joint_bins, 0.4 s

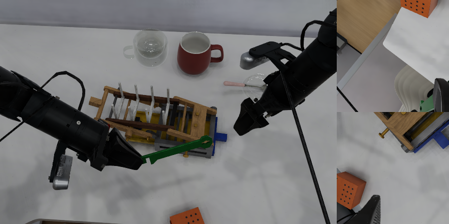R joints 7 116 -67 30 51 -51, 333 -168 175, -9 38 -92, 63 -69 -35, 99. L joints -13 119 -47 -78 56 -68, 235 57 169, -19 -80 -57, 79 22 -57, 5. Camera 8 -16 694, 54 3 -84, 5 -100 0

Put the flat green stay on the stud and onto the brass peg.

119 128 127 115 123 69 255 126 125 124 136 125 175 0
